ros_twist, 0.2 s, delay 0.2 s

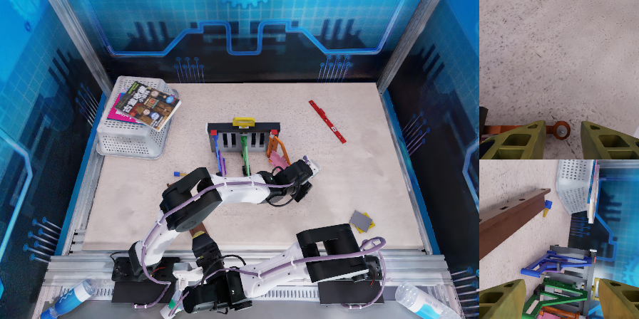R 62 127 130, 87 41 -27, 23 14 96, 50. L 273 -194 64, 45 -55 -70, -77 -63 0, 24. Camera -151 12 970, 49 1 -87, 0 -100 -1

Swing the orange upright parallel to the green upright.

right_twist: {linear: {x: -0.001, y: 0.002, z: -0.001}, angular: {x: 0.00, y: 0.00, z: 0.00}}
right_gripper: {position: 0.051}
left_twist: {linear: {x: 0.002, y: -0.002, z: 0.006}, angular: {x: -0.02, y: -0.01, z: 0.00}}
left_gripper: {position: 0.015}
